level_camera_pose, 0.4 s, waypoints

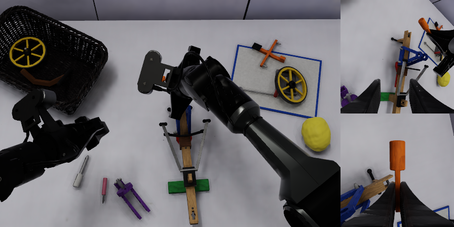R 11 777 413, -23 86 46, 28 -40 87, 4. L -137 701 272, 45 73 51, 75 -62 22, 30. Camera 931, 0 92 40, 100 0 0
R503694353477586546528460587004 L466675318545573551575438522030

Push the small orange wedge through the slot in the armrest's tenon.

R494686346472581552508448585000 L463674322548571552560431540031
